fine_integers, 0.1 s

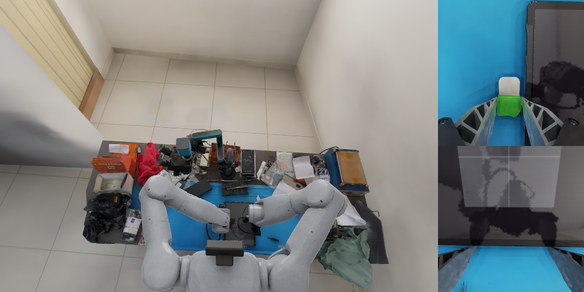R 224 -176 15, 0 -7 -100, 100 0 0, 82. L 225 13 15, 13 1 -99, 0 -100 -1, 28. Camera 25 17 1273, 47 1 -88, 3 -100 0
22444,-17558,1525,21857,21861,-861,8219,22502,1309,1513,-31218,52,-2112,2812

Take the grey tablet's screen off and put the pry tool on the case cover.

22486,-17959,1526,21816,21913,-808,8216,22612,345,1613,-31312,148,-2184,55
